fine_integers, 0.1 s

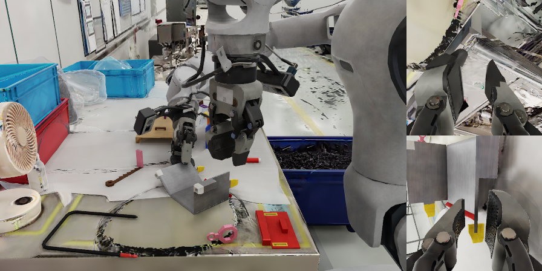R 478 65 35, -2 87 -49, 34 -46 -82, 19. L 393 321 177, -1 1 -100, -61 80 1, 15. Camera 447 791 400, -2 -93 -38, -100 2 0
47776,6470,3471,-20571,-3772,-1899,1880,39266,32069,17671,10013,-29697,-141,1473

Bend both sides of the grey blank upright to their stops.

47685,6665,3241,-20562,-3852,-1853,0,39272,32083,17648,10009,-29689,-134,1523
